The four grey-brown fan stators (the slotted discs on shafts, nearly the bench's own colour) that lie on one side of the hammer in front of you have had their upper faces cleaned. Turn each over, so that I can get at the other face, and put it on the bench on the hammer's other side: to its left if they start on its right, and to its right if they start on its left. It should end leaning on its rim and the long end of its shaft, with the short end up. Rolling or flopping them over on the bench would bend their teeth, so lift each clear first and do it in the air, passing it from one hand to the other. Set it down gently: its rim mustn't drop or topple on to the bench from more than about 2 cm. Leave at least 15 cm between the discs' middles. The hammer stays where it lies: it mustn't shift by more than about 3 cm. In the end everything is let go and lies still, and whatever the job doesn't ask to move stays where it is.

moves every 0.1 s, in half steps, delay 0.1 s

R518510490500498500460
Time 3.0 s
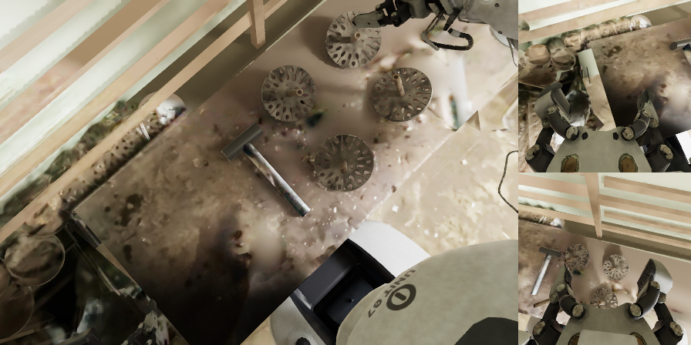C579 R535645353433559545553496585115e639645288 L425670219463558573589501545120e514659134

R534522479499496497460
R547534473498494496460
R553538467496490495477
R558540467496492495490e532506435
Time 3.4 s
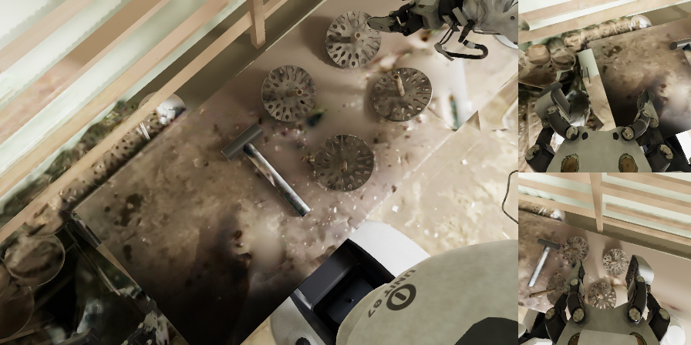C579 R545651347432562540547495588069e642647280 L425670219463558573589501545120e514659134

R538524481e526496462
R536528480496492495500
R544536471497486493500
R555544471495488492500
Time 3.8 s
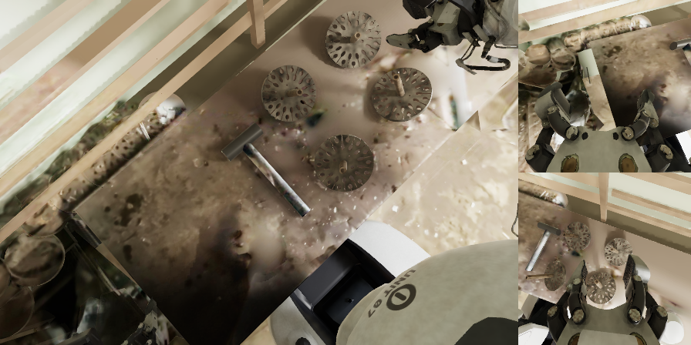C579 R553657342431565533540495592068e647647270 L425670219463558573589501545120e514659134

R538530481496492495500
R535530481496492495500e522484471
R543540472495486492500e525480466
R552550469495484490500
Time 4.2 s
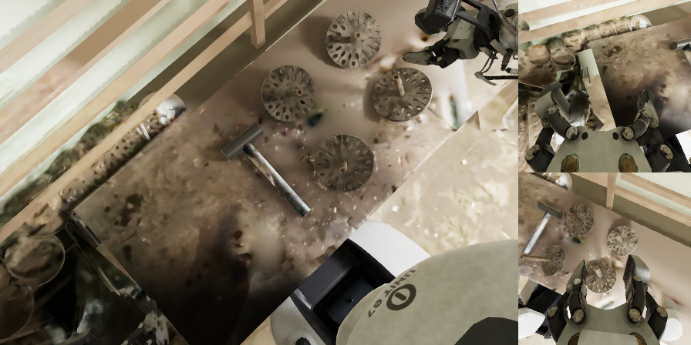C579 R559663337431568527532496595068e649646264 L425670219463558573589501545120e514659134

R534530483496492495500
R527532486496490495500
R529538480496484491500
R527534483495488492500
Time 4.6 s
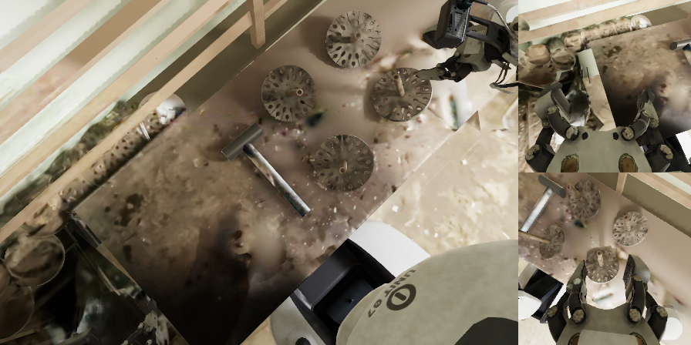C579 R566670333433572518522496597068e652644260 L425670219463558573589501545120e514659134

R517528487496490495500e516478500
R512528491496490495500e516478505
R512528491497492493500
R507520493499494495500
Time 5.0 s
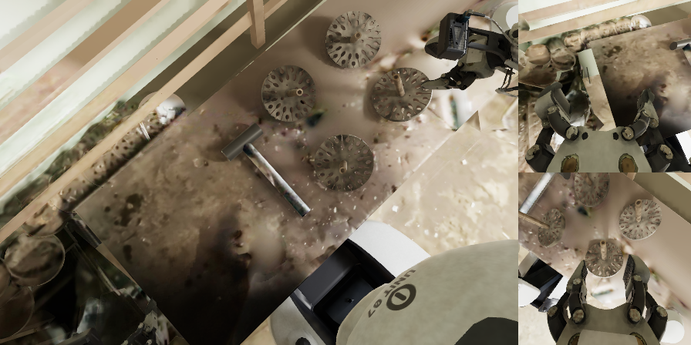C579 R569676331434574512515498599068e654641260 L425670219463558573589501545120e514659134

R500516496
R498516499
R497514498500498500500e509486505
R498512496e510482506
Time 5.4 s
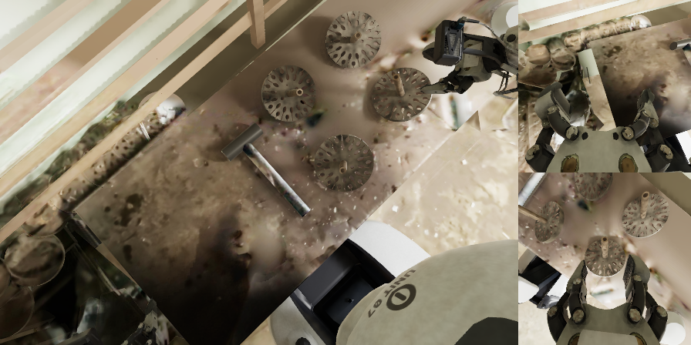C579 R568678331434575511514497599068e654641260 L425670219463558573589501545120e514659134

R502516497497498498500
R499516497
R498510499
R498504499
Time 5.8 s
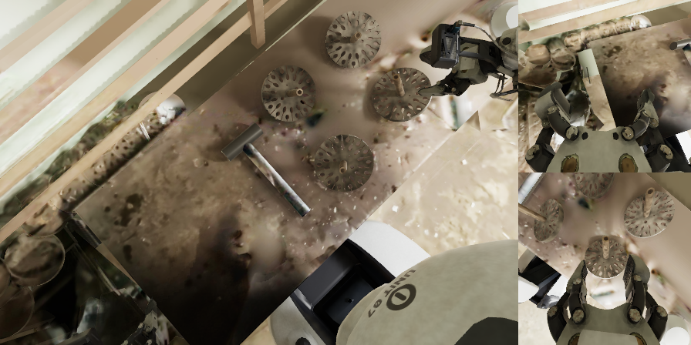C579 R568681330435576509513499599068e656639261 L425670219463558573589501545120e514659134

Re505492503
Re505492503
hold
hold
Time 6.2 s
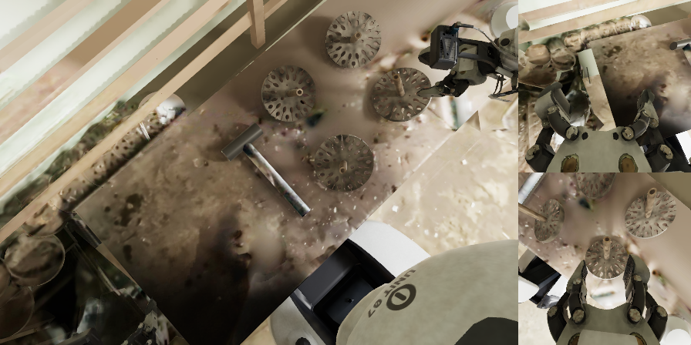C579 R568681330435575509512499599068e656638261 L425670219463558573589501545120e513659135

hold
R492518505501500498493 L494498517501500498460
R484538504500500500493 L487498532501500498460
R471554501497498501486 L495494546502502497460
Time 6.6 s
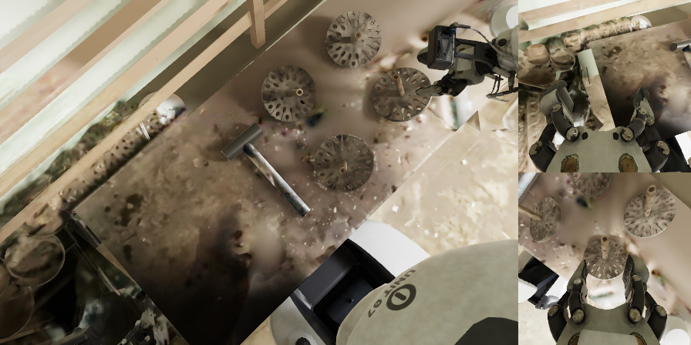C579 R567684331436576510513498599062e655639262 L424670222463558573589500545089e511660136

R467562501497500501489e489508526 L508492552504502493460
R467554501497500501477e492502528 L520490552505502491469
R473548498496498500482 L525490548506500490483
R484526500497498501460 L530488547508500486495
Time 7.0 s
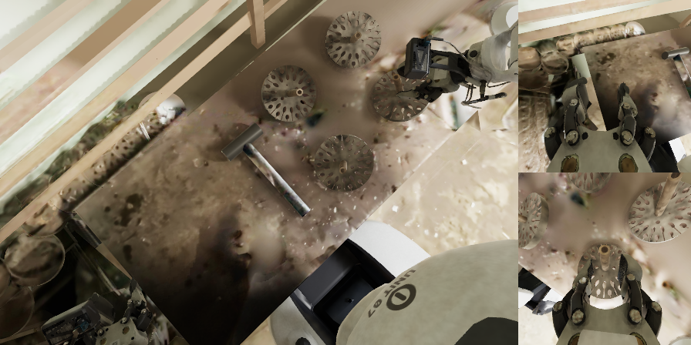C579 R561695332435576509513500599037e653641266 L427669232467558574589493545047e507662141

R494508499500498500464 L533488546508502484500
R498500499500500500478 L537486544510502480500
R498500499500500500485 L537486544513502480500
R497478498500500500485e512478512 L536488541514502478500e488502504
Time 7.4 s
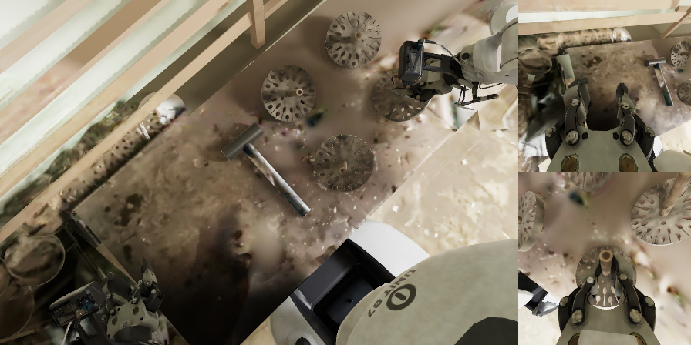C579 R561696331436576508513500599017e653640268 L435667242477556579587475543046e506664146

R493456496500500500485e514470516 L537490539514502473500e484500500
R476432493 L531494530510502476500
R463422491500498504490 L527494526508502479500
R460420489 L525492525510500480500
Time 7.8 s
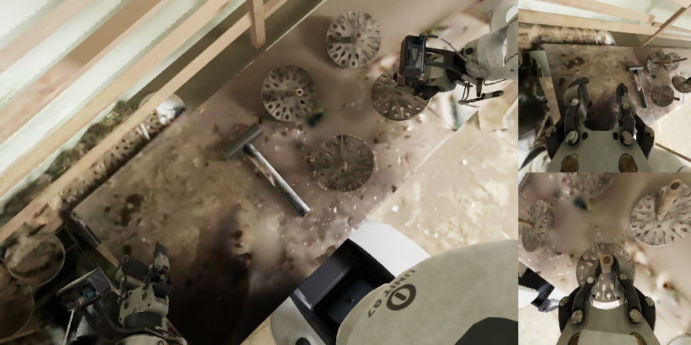C579 R558688330436577507513502599017e654637270 L441665247486554583582459540046e504664147

R472446497 L516496517507500488500e488496485
R462452493499500506490 L516496517506502487500e482494480
R448450485493502507490 L523502516506502483500
R435440476492498509490 L527498521510502480500
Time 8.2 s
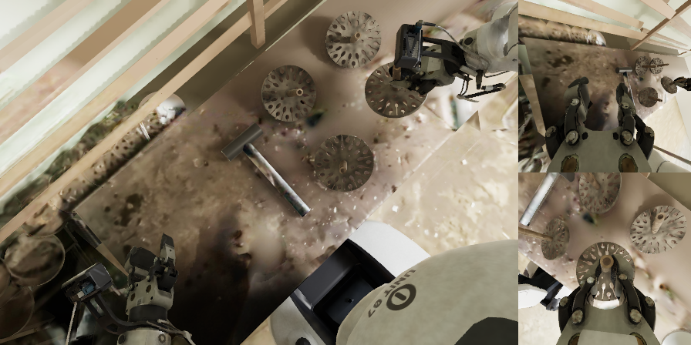C579 R551679328435576505515506599017e654635275 L445664251492550586577448537046e503664146

R456456485496498507490 L518496516506500487500e495498497
R454464486493500507490 L516496517506500487500e491498492
R442464481486504508490 L524496519508502484500
R429456475485502509490 L525498520508502479500
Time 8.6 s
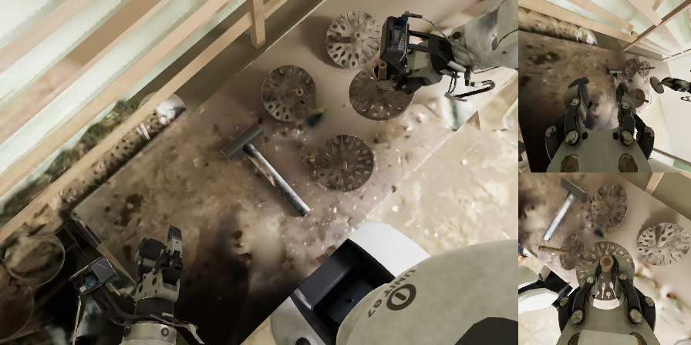C579 R542672324433574500517515597017e652632283 L449663254498546589570437534046e503665147

R449464483490500508490 L517496515507500485500
R450470481489500510490 L517496515507500485500e498500499
R438470479482504510490 L522494521509502482500e500500500
R429466475481504512490 L525500520507502481500
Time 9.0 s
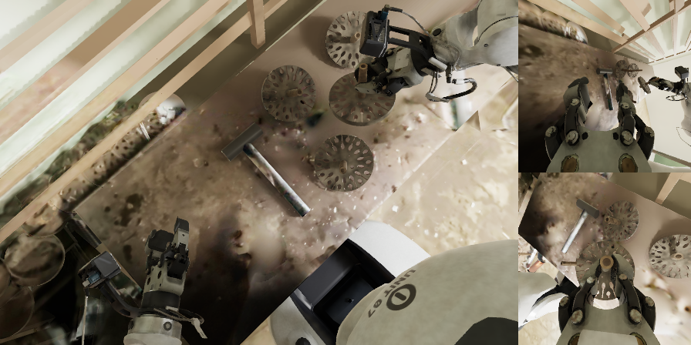C579 R531668319429570493518527594017e648628292 L453662258504541591562427529046e505665149

R452474487488502509490e478492531 L517498515506500487500
R450476486488502509490e472512523 L518496516508500486500
R434474481481506512490 L522494521510500480500
R424464475479506515490 L529496522509500477500e511502509
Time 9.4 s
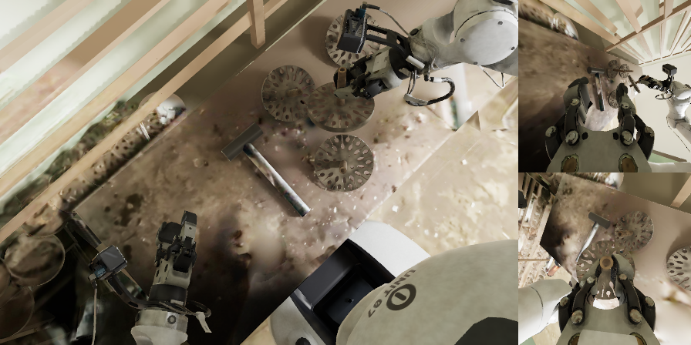C579 R520665316426566488520540590017e642628298 L458661261509535593553419525046e506666150

R448472485487504511490 L517496515506502487500e503500502
R448474482483502513490 L521500515507502485500
R435476479474506515490 L526496523512500477500
R439474477477506514490 L527496521509500477500
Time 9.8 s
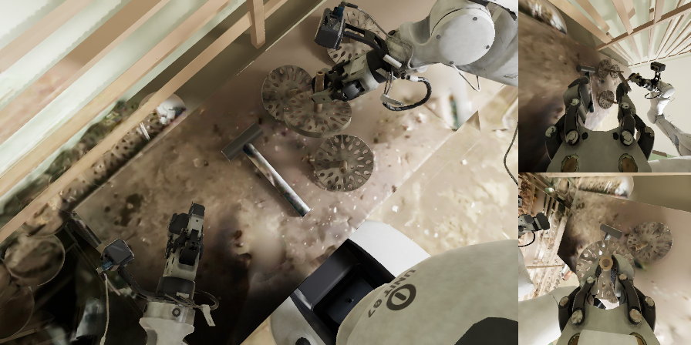C579 R509663312421559482521554582017e634637300 L462660265513527595542411519046e509666153

R443476479476506516490 L525498520509502477500
R436478478468508518490 L530494523512502472500
R437478476462508519490 L529496525512500472500
R443476479465508519490 L526498523511500474500
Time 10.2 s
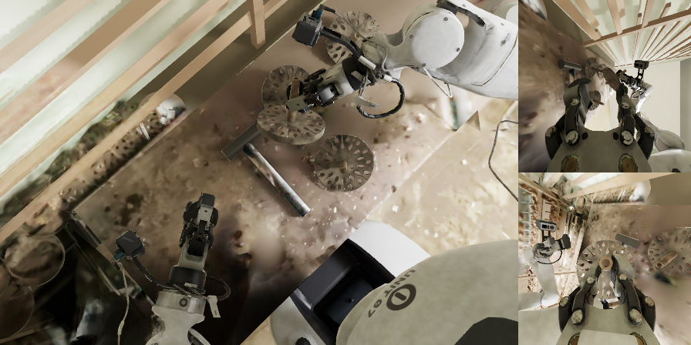C579 R498661307415547475520572567017e625647298 L468658270518516597525404511046e514666157

R451480484465510519490 L524500519510502476500
R455480482462510519490 L522500518509502477500
R463484484462510519490 L518498516509500482500
R467480489462510519490 L517498515508500484500
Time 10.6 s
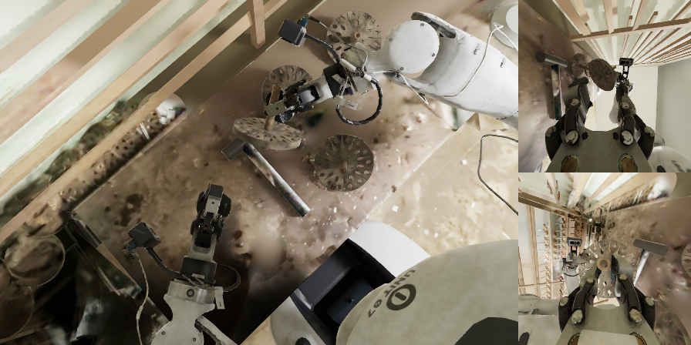C579 R489660304409531471516588544017e619655292 L472657274520506598510401504046e519666161

R472480492462510519490 L517500515507500485500
R475480492462510519490 L515500514505500489500
R475482492465510519490 L516500512504502490500e499500495
R475480492468508518490 L515500514502500492500e495500490
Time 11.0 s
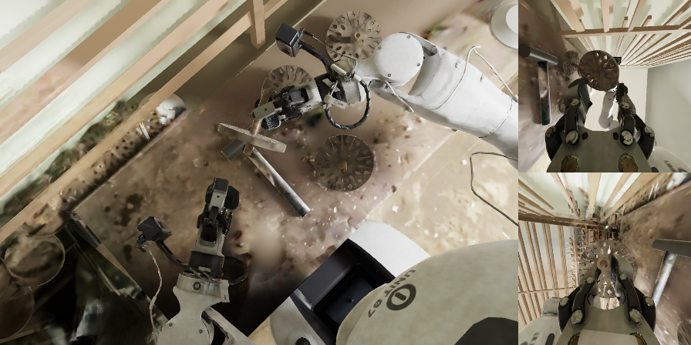C579 R484659303405514472509598519017e615661285 L475656276521500598502400500046e521666162

R479478492476506516490 L516504512
R483478494483504513490e478520470 L514500511
R486480496487504511490e480516476 L511500509
R489480498493502507490 L506498506
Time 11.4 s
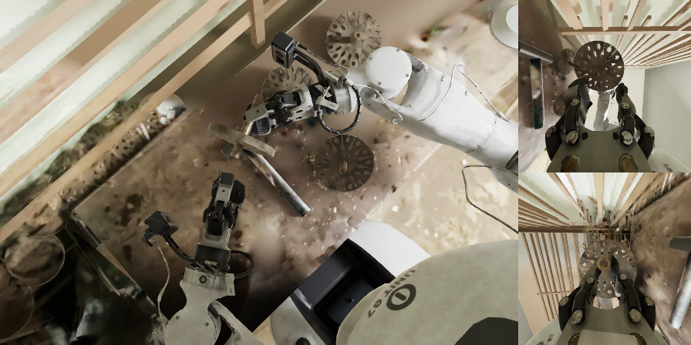C579 R481659301403505474504600505017e611665280 L477657279521500598500400500046e521666161

R491482499496502507490 L506498506e489502491
R489478498498500508490 L506500506e489502491
R487478494498500508490 L509502508
R486476492498500508490 L506500509
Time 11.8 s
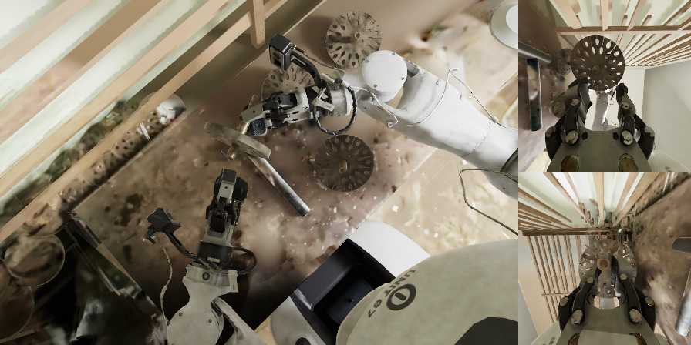C579 R479660302403504475504600503017e609666278 L478657280521500598500400500046e520666161

R490476494498500508490 L506500506
R495478497499500506490 L502498504
R498478499
R497478498
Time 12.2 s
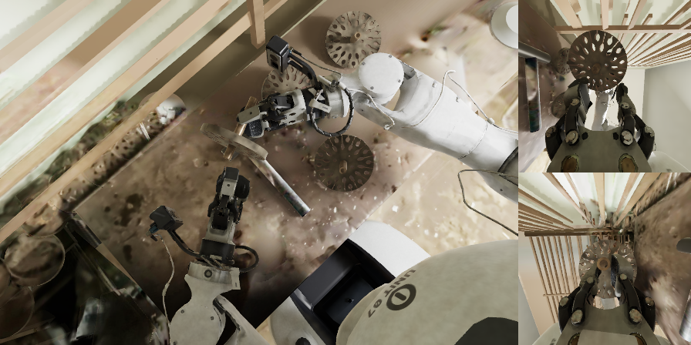C579 R478660301403503476503600502017e609666278 L479657280521500598500400500046e520666161

R497478498500500507490
R497478498500500507490
R499482497
R500488500
R500492500
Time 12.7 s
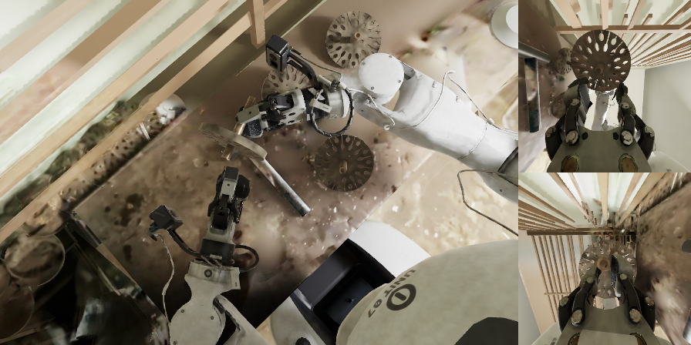C579 R478657301403501476501600502017e608666278 L479657281521500598500400500046e520666161

hold
hold
L491506506501508498500
L483510516503514499500
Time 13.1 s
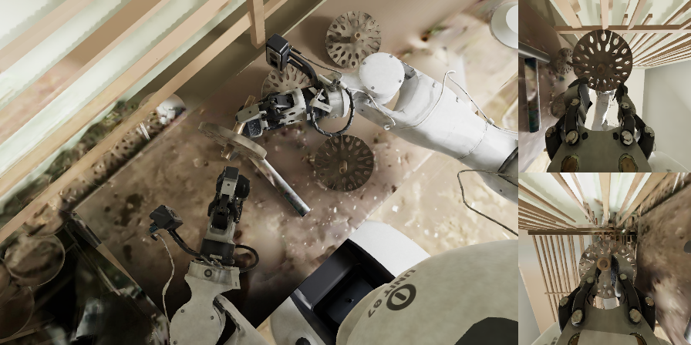C579 R478657301403501476500600502017e608666278 L479657281523499597499400499046e517667163

L478510524504522500500
L485508528504530500500
L487506518502518501500
L490502517502510501500
